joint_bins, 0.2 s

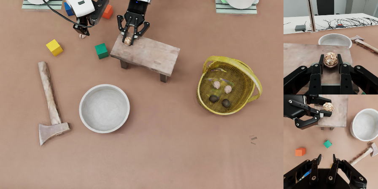R joints 21 -9 25 -141 2 135 -28, 326 -188 209, 4 0 -100, 95 -31 4, 49. L joints -52 21 -19 -126 113 117 -145, 379 -26 208, 93 -25 -28, -25 -97 0, 32. Camera 873 49 1033, -31 -2 -95, -3 100 -1

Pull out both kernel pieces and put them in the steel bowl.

128 144 131 163 119 107 134 143 128 128 128 128 128 128 128 0
